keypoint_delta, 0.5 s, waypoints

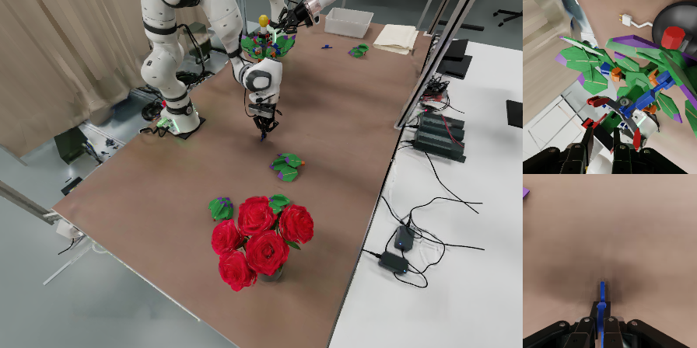R -12 847 878, -14 95 -29, -90 0 43, 9. L 66 555 1354, -86 50 -12, 46 63 -62, 24. Camera 866, -2 80 60, 100 3 0

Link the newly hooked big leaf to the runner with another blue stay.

R507420504494500504510501496 L501501499498498501499498501
